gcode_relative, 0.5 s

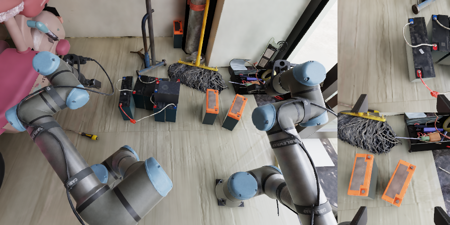R 371 -403 433, 50 0 -86, -2 -100 -1, 88. L 372 402 415, 47 0 -88, 1 -100 1, 88. Camera -184 -2 1075, 55 2 -84, 5 -100 1

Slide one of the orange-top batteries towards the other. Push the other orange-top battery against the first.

T1 G91 G1 X4.9 Y-3.4 Z-9.3 A0.0 B0.0 C3.3 S87.6
T2 G91 G1 X13.1 Y-47.2 Z-5.4 A0.9 B0.8 C-6.9 S87.6
